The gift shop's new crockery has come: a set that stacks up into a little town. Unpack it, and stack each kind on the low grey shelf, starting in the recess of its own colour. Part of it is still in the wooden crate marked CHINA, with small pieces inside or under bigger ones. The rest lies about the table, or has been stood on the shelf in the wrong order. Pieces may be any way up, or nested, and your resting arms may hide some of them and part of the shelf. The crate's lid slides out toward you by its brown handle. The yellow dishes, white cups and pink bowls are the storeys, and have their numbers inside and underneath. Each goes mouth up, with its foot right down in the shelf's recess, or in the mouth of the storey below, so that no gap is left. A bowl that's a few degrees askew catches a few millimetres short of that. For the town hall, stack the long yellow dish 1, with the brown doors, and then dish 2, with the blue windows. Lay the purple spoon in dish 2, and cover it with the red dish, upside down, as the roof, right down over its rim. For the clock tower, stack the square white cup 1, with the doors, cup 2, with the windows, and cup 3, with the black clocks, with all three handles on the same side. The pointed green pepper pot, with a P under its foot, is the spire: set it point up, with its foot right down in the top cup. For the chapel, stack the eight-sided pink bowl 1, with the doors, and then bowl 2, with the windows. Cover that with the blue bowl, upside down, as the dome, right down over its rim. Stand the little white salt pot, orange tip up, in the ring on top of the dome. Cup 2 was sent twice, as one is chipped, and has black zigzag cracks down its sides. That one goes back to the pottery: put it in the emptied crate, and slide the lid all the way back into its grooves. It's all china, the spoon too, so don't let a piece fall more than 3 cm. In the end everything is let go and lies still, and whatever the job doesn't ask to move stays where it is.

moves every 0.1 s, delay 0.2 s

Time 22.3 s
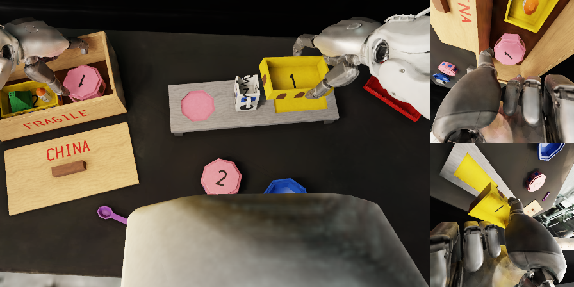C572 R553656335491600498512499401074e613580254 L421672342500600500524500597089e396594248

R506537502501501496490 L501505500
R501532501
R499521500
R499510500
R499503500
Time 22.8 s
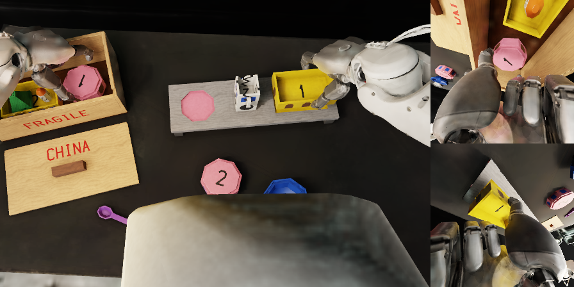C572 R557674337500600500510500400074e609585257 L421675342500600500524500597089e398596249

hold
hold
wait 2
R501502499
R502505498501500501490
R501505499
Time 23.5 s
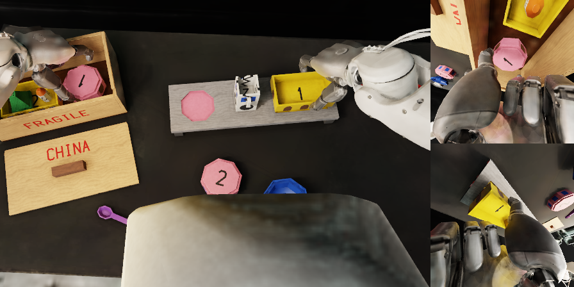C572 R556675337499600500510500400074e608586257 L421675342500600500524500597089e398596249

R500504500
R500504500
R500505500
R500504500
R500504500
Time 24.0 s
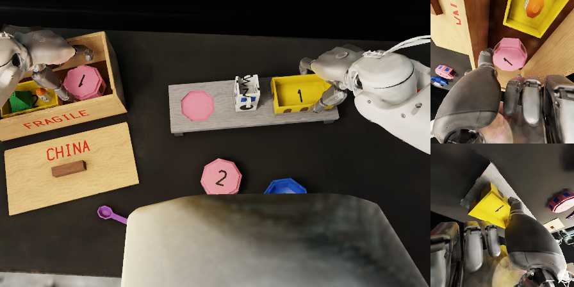C572 R557677336498600501510501400074e609588257 L421675342500600500524500597089e398596249

R500503500
hold
hold
hold
R500500500500500500514 L500504500500501501500
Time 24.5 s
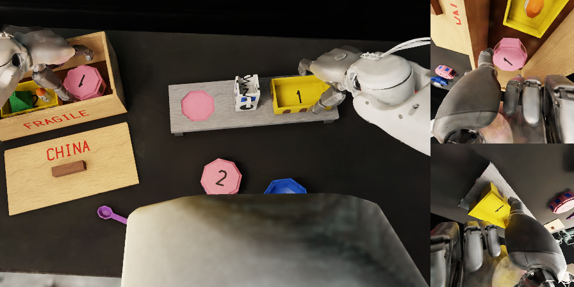C572 R557678336498600501510501400074e608588257 L421675342500600500524500597089e398596249

R500500500500500500512 L500510500500502502500
R500500499500500500512 L500511500
L500510499
L500509499
L500508500
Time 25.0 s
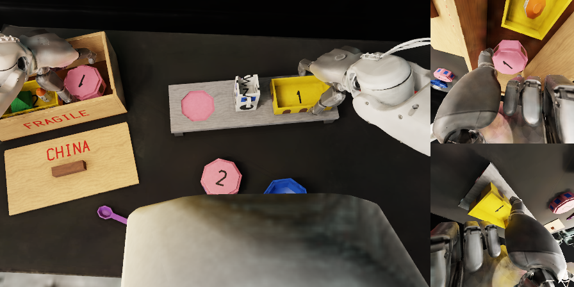C572 R557678336499600501510501400080e608588257 L422679342499600500526501597089e399598250

L500505500
L500503500
L499501500500500500460
L500500500500500500460
L500500500500500500460
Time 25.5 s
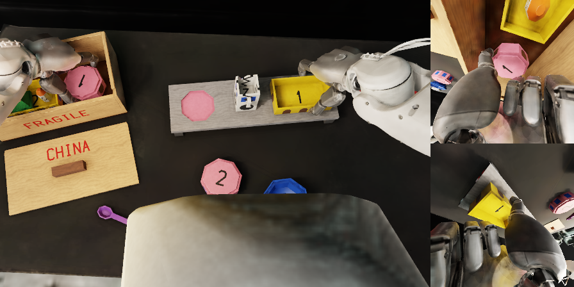C572 R557678336498600501510501400080e608588257 L422682342499600500526501597081e400599251

L499500500500500500460
L499500500500500500460
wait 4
R500495501 L500498500
R500491500 L500495500
R495485499500499502500 L500484500
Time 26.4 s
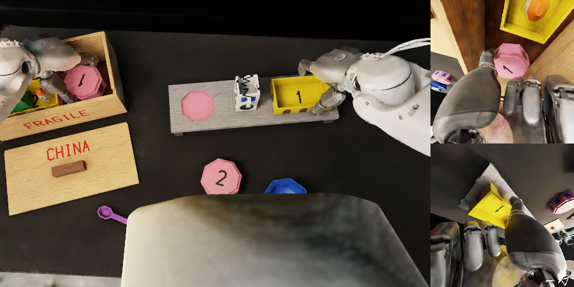C572 R557678336499600501510501401080e609588257 L422682342499600500526501597081e399598250

R490481498501498505500 L500474500
R475481494503494512510 L501465500499499498490
R464483491505490518510 L504459499498499497490
R458482489507489520506 L513453495494496490490
R456481488508489521500 L521449491490493483490
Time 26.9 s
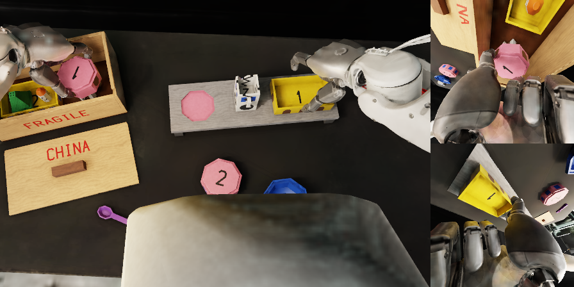C572 R547668334481598505518508402089e611587255 L423667341501600498525502597081e396594248

R456481487508488522500 L528456488487491478490
R458481486508488521500 L533464487485490475490
R459481485509490521500 L534478486484490475490
R460480485510490521500 L534487486484490474490
R463481485510491520500 L534493485484490474490
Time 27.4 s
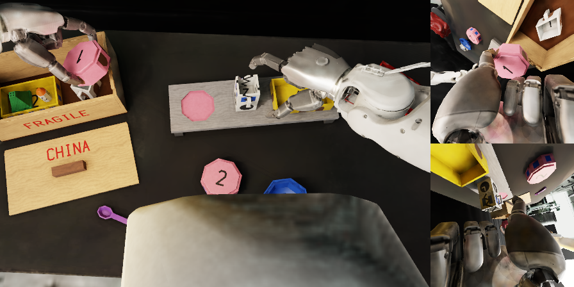C572 R523657327443581512529534411089e611593254 L439646335543587477513519597081e394591245

R464481485511492520500 L534495485484490474490
R467482484511493518500 L533498485483490475490
R470483485510494516500 L534499485483490475490
R475491491507496511500 L534499485484490474490
R478499496504497507500 L534500485484490474490
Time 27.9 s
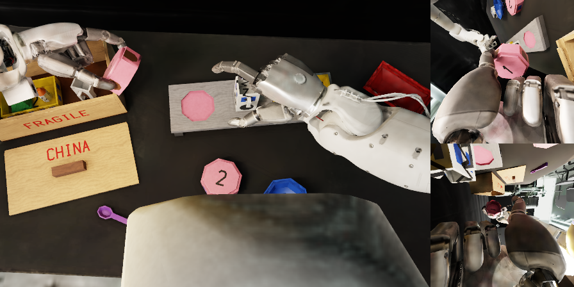C572 R505647319417553516525561425089e607603255 L458643327583546468510543590081e394596243

R484503498502499503500 L534500485484490474490
R489504500e493514498 L534500485483490474490e501509496
R495503501e498513495 L534499485483490475490e502510498
R499502500 L535498485484490475490
L530503486487492478490
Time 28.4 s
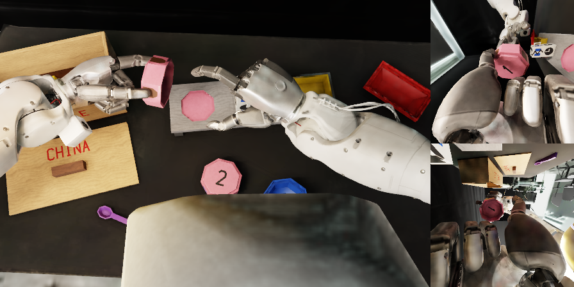C572 R498648319414548516522565427089e602609256 L476642319598492481520562576081e394603240

L525507488489493481490
L515516494493496489490
Re500508496 L508524497497499495490
Re500509495 L503518499
L502511499
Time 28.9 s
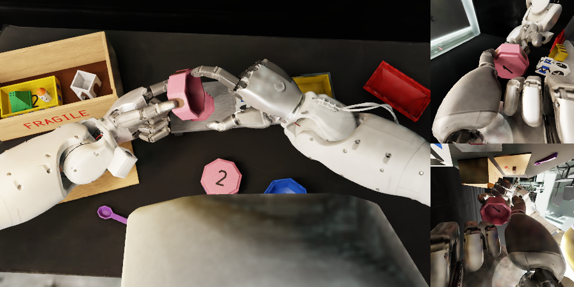C572 R498647319414548516522565428089e602610255 L486648315593463495530567568081e398611240

L500504500
hold
hold
hold
hold
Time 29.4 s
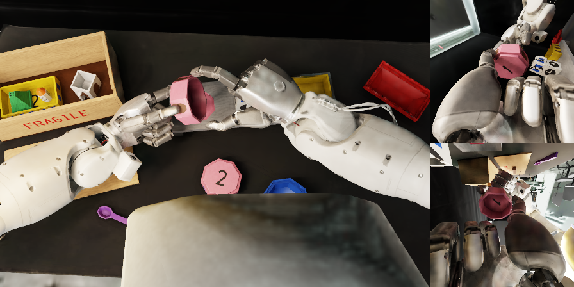C572 R498648319414548516522565427089e602611255 L487651315593462495531567568081e400613241

hold
hold
R499500501500498499500
R498500502499497498500
R495501502
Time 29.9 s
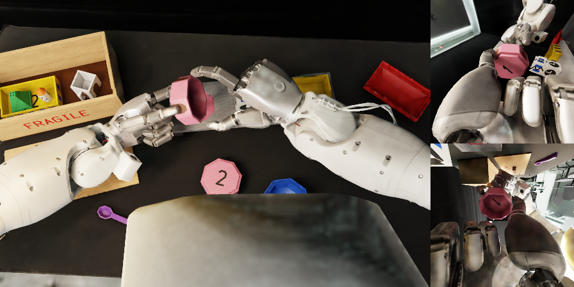C572 R498648319414549515524565428090e602612255 L487651315592462495531567568081e400613241

R494503501
R493504501
R493504501
R493504501
R494503501
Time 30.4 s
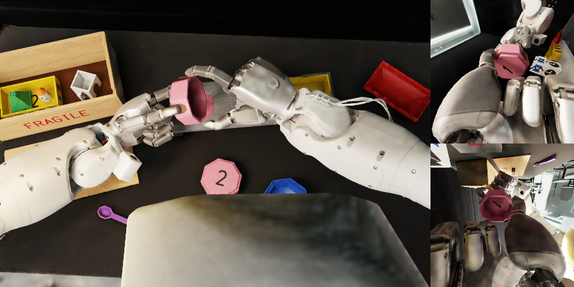C572 R495649319414549514525564427090e600613256 L487651315592462495531567568081e400613241

R496502501e496507498
R498501501e498507497
R499501500500499500460
R499501500500499500460
R500501500500500500460
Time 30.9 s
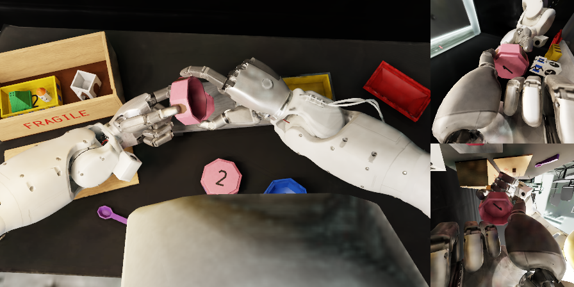C572 R493650320414549513525564428083e598615256 L487651315593462495531567568081e400613241

R500500500500500500460
R500500500500500499460
hold
hold
hold
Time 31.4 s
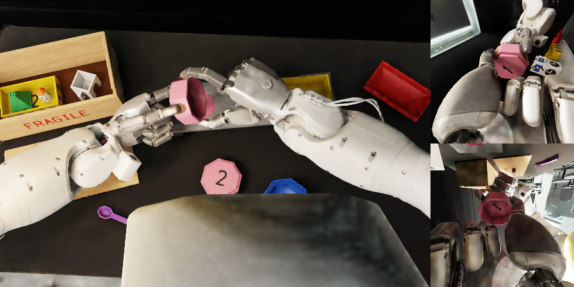C572 R493650320414550513526564428083e598615256 L487651315593462495531567568081e400613241

hold
L500500500500500500514
L500500500500500500514
L500500500500500500513
hold
hold
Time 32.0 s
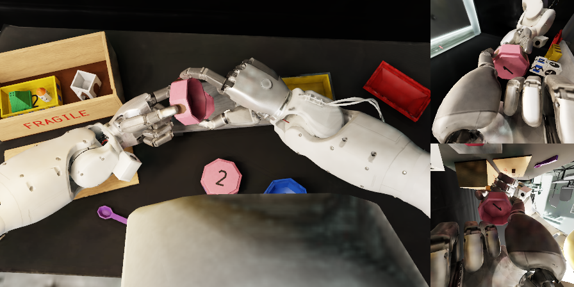C572 R493650320414550513526564428083e598615256 L487651315592462495531567568088e400613241

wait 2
L496502500
L493503500
L487500500
L483497501
L486486502501500502500
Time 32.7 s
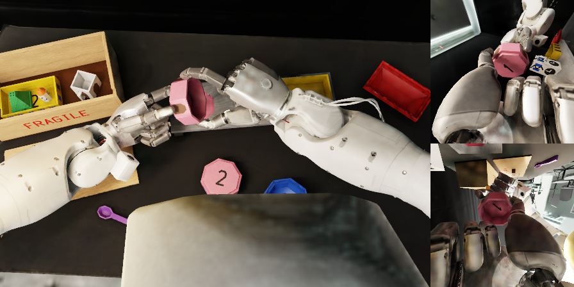C572 R493650320414550513526564428083e598615256 L484651315592462495531567568089e399612240

L491476501503501504500
R500501501500500499490 L484480503509504510500
R500503501500499496490 L478487504514507516500
R500507505501498488490 L470493507516508521493
R500511508501498480490 L465496508518509525493
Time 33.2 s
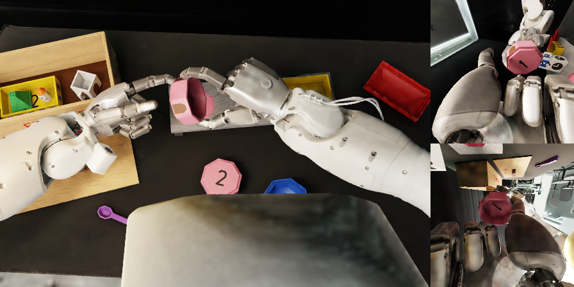C572 R493651320416552513528563428083e597612257 L475644316596478485526562574089e394605238

R500514510502498474490 L462497509518508526500
R500516511502497471490 L461497510517507526500
R500516512502497470490 L458497511516507527500
R500517512502497470490 L456496512515506527500
R499516512502496470490 L454496513514504527500
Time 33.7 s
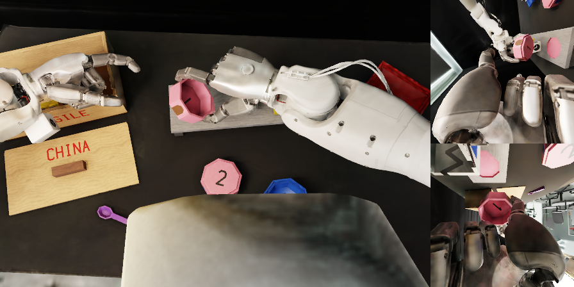C572 R493659325449585512558544431083e592602264 L455643320590533472512545589084e390595236

R499516512502496470490 L453496513514504528500
R499515511502497471490 L451496513513503529500
R498515510502497473490 L450496513512502528500
R498514507501498481490 L447499513511500528500
R498513503501498488490 L446500513510499528500
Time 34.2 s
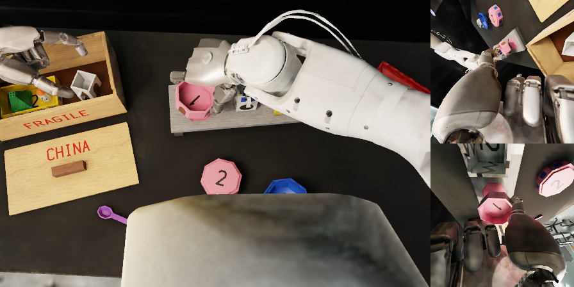C572 R494669332500599513576508436083e577592272 L429642327557580481500524597084e388589234

R500512502500499494490 L444509513509498529500
R499510500 L444517512508497529500
R501506500 L453524509506497523500
L462528506505497519500
L478532503503498511500
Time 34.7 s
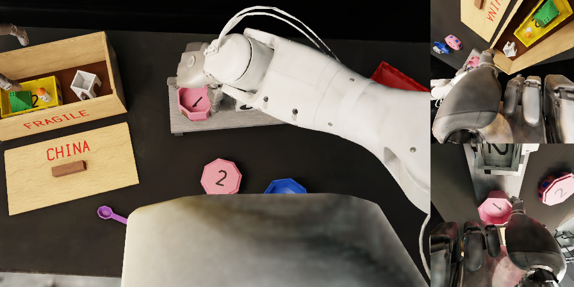C572 R493674332511599513578500437083e568592273 L400649334510599497489504599084e387587232

L491532501501499504500
L498532500
L500532500
Re502506499 L501532500
Re502507499 L500532500
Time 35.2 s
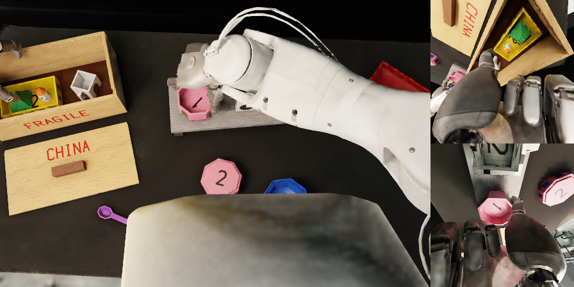C572 R493674333510599513578500437083e568593273 L394666335499600499486500599084e389590235

L500528500
L501524499
L501515499
L501508500
L500503500
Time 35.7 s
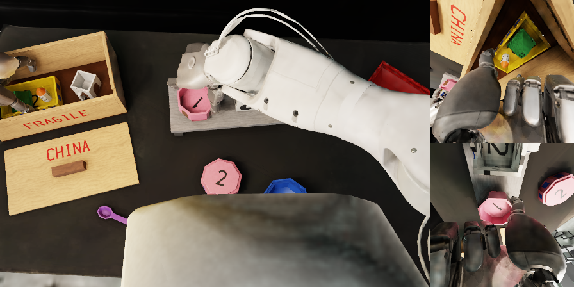C572 R493674333510599513578500437083e569594273 L394679334499600499486501599084e391595238

hold
hold
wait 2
R500502499501500500490
R500505499502501500490
R500505499
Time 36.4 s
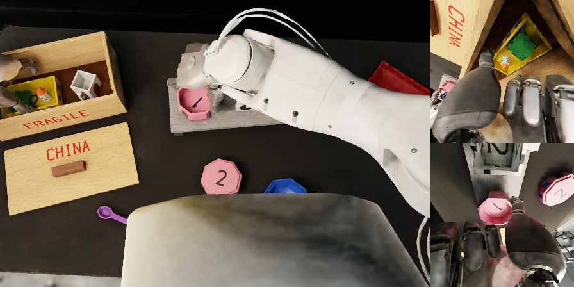C572 R493674332511598514578501437083e569594273 L394680335499600499486501599084e391595239

R500504500
R500504501
R499504500
R499504500
R499504500
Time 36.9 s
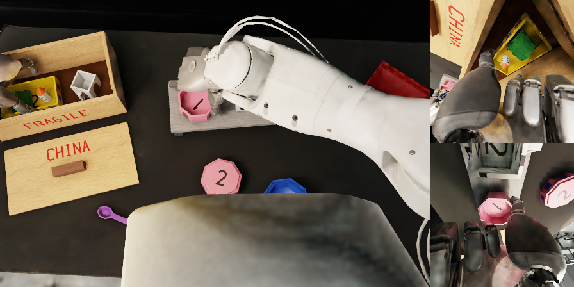C572 R493677332511598515577501436083e569595273 L394680334499600499486501599084e391595239

R500502500
hold
hold
hold
R499500500500499500514 L500504500
R499500500500499500512 L500508500
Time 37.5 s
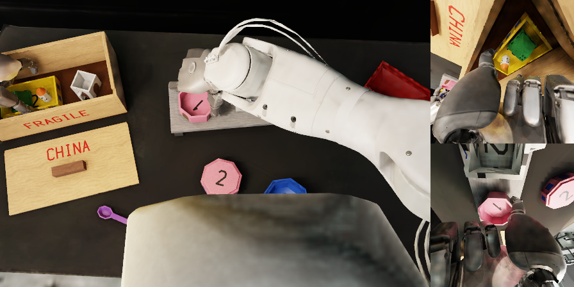C572 R493678332511598515577501436083e569596272 L394680334499600499486501599084e392596239

R500501500500500500512 L500509500
L500509500
L501507500
L501506500
L500504500
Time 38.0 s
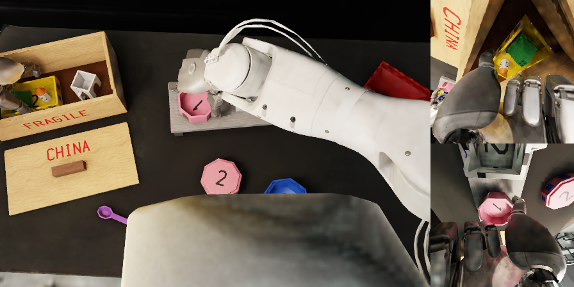C572 R493678332511598515577501437089e568596272 L394684334499600499486501599084e392597240

L500503500
L500501500500500499460
L500501500500500499460
L500500500500500500460
L500500500500500500460
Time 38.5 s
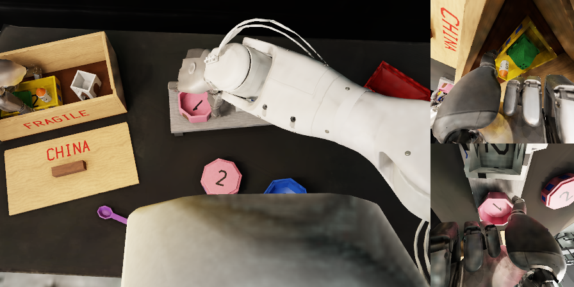C572 R493678332511598515577501437089e568596272 L394685334500600499486501599073e393598241

L500500501500500500460
hold
hold
hold
hold
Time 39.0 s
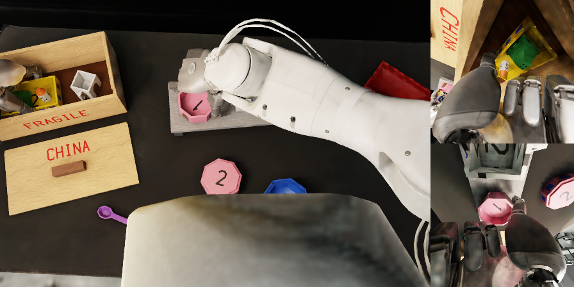C572 R493678332511598515577501437089e569595273 L394685334500600499486501599073e393597240

R500495499 L500498500
R499490499 L500496500
R500483500 L500488500
R500478500 L500480500
R501473501 L498474501
R502472500 L498472501
R513469501499504502500 L501470500
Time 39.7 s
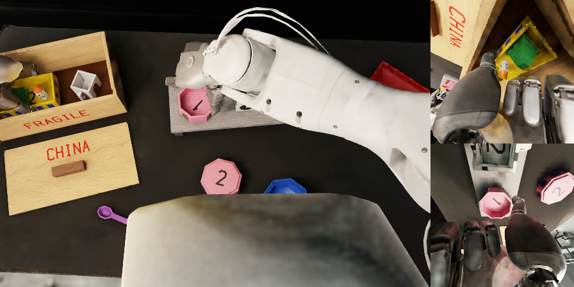C572 R493668332511598515577501437089e573591273 L394678334500600499486501599073e391594238

R523468502498508503500 L504469499
R539474504497513504477 L518467492501502500490
R549481502496515506477 L531466486501504500490
R555489503496517506490 L543469480500505500490
R555494502496517506500 L552471476500506500490
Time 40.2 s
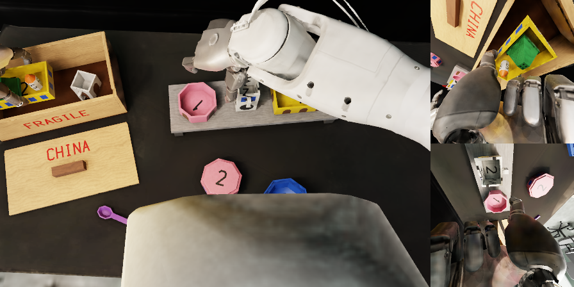C572 R508654332505599509566503425067e587585269 L402661331500600499490501599073e387589231

R555496499496517506500 L556479475501507500490
R555496498497517505500 L555486475501506500490
R555496497497517504500 L556490474500506500490
R555497497496517505500 L556491475500507500490
R549497496497515504500 L557492475500507500490
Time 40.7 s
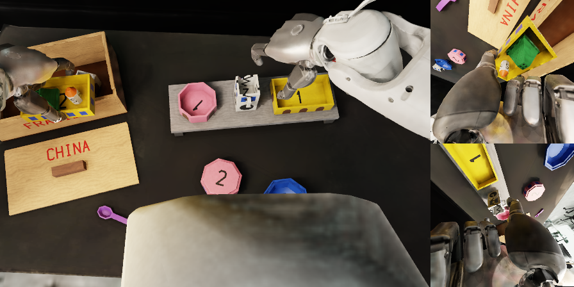C572 R536652332497600502539503408067e608585257 L432651317500600499502501600073e385585226

R542497495498514503500 L558492475500507500490
R526498497498509502500 L557500475500507500490
R514499499499504501500 L557508475500507499490
R505499499 L554521476500506499490
L549530478500506500490
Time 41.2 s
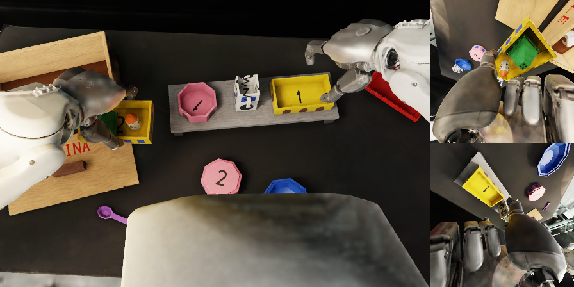C572 R554651330491600499520501402067e619585247 L463651303500600499514501599073e388589232

L533536485500504500490
L519538492500502499490
L507540497
L502541499
L501537500
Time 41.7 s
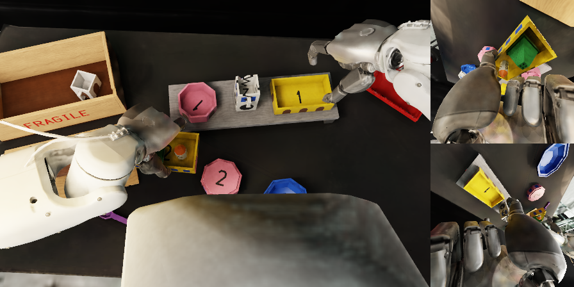C572 R555650330491600499520501402067e619585246 L477670297500600500520500598073e393597241

L501532499
L501520499
L501510499
L501503501
hold
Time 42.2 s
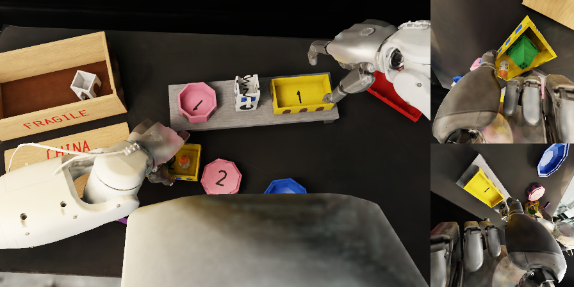C572 R555650330491600499520501402067e619585246 L478683297500600499520501598073e396603243

hold
hold
L500502500501501501490
L500504500502501502490
L500505500
L500505500
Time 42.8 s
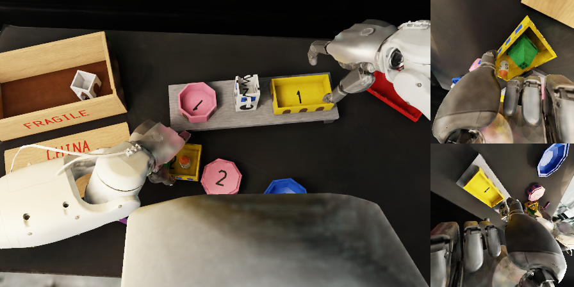C572 R555650330491600499520501402067e619585246 L478684297499600501521500598073e396603244

L499504500
L499503500
hold
Le500505497
Le500505497
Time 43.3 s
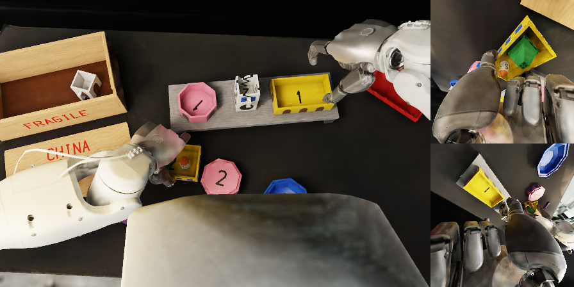C572 R555650330491600499520501402067e619585246 L477686297498600501521499598073e397604244

hold
hold
hold
hold
L500500500500500500514
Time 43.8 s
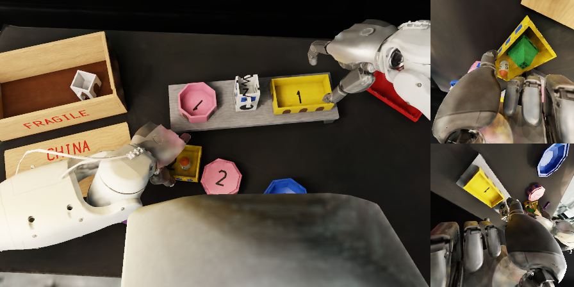C572 R555650330491600499520501402067e619585246 L478686297499600501521499598073e397605243

L500500500500500500513
L500500500500500500513
hold
hold
hold
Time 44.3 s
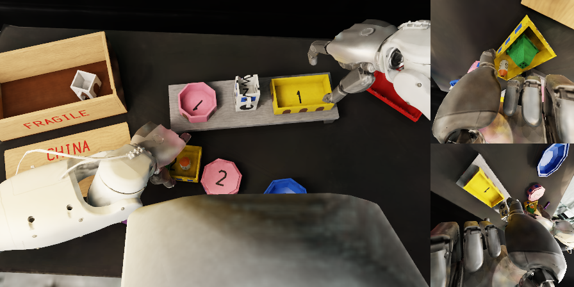C572 R555650330491600499520501402067e619585246 L478686297499600501521499598080e397605243

hold
L500496500
L500492500
L503480502500501499500
L505470503500502499500
L516469512502508496500
L526472519504513493500
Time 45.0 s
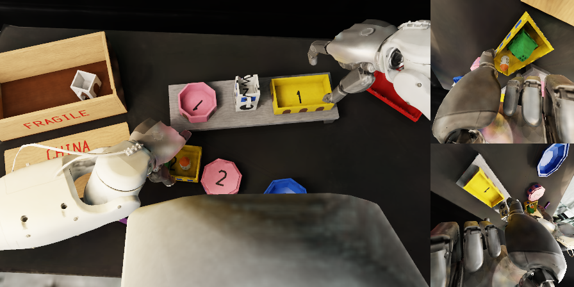C572 R555650330491600499520501402067e619585246 L479678297499600501523499597080e397603244

L534474524505518493500
L539476526506522494500
L539476526507525496478
L537476525508526499478
L535475525509526503491
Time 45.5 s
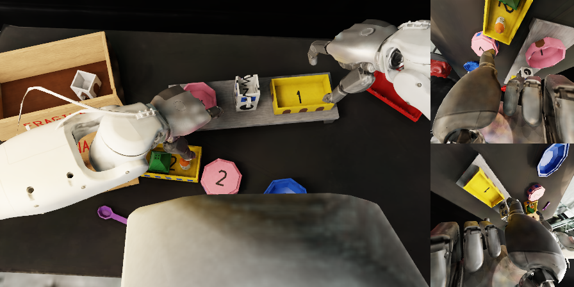C572 R555650330491600499520501402067e619585246 L496665309512599508555487582071e403600253

L533475524509526505500
L530475524510525509500
L527476525511525512500
L523478525511523514500
L519479524511520516500
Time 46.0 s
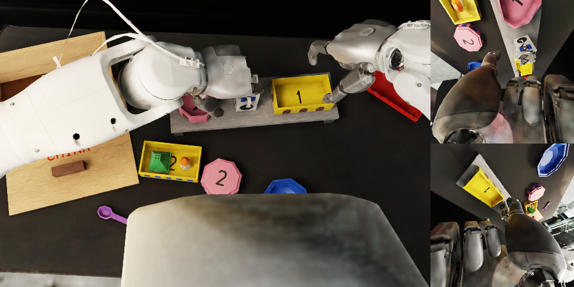C572 R555650330491600499520501402067e619585246 L512652323505598521589486544059e418593267

L513495517508514512500e532470516
L509510511505509508500e525477511
L503520507503504504500
L502524502
L500521501e509496503
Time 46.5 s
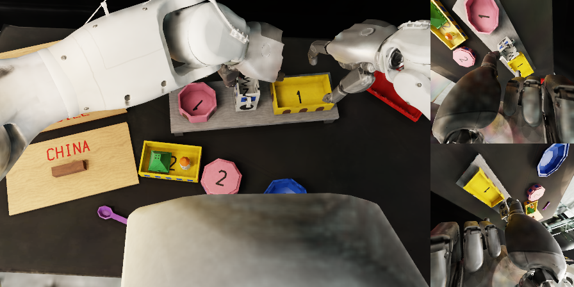C572 R555650330491600499520501402067e619585246 L518652331493594534598500521059e433582276

L500513501e510488503
L500504502
L501501501
hold
hold
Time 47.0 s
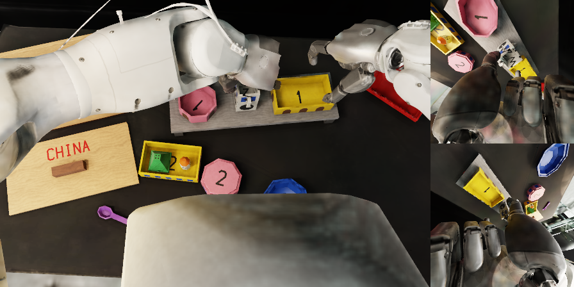C572 R555650330491600499520501402067e619585246 L517659332493594534598500521059e436582277

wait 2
L500506500
L500513500
L499515500
L499513502e509494502
L500511502e511491503
